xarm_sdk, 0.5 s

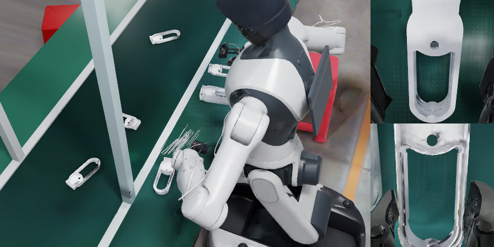R 246 -429 93, 51 9 -86, 19 -98 1, 62. L 174 183 77, -1 -41 -91, -100 3 0, 87. Camera -171 1147 1670, 24 -58 -78, -92 -38 0
right.set_servo_cartesian([246.1, -428.7, 93.4, 179.4, -31.1, 11.4])
right.set_gripper_position(439)
left.set_servo_cartesian([174.3, 182.9, 76.5, -179.8, -24.4, -92.1])
left.set_gripper_position(612)

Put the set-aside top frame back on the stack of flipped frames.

right.set_servo_cartesian([240.7, -361.5, 93.4, 179.9, -32.8, 12.1])
right.set_gripper_position(148)
left.set_servo_cartesian([175.2, 201.9, 58.3, -179.9, -24.0, -93.6])
left.set_gripper_position(618)
